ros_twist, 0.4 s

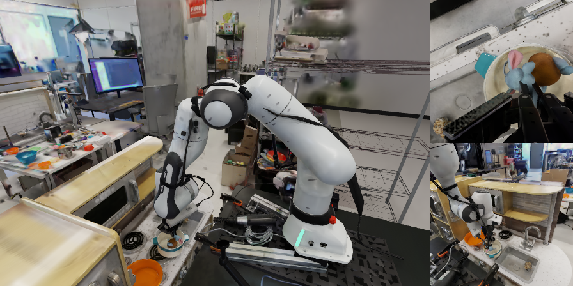R 518 83 110, -2 0 -100, 35 94 -1, 9. Camera 40 661 894, 39 -82 -42, -90 -43 0

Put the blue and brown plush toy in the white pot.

twist: {linear: {x: -0.003, y: 0.001, z: -0.035}, angular: {x: 0.00, y: 0.00, z: 0.00}}
gripper: {position: 0.000}
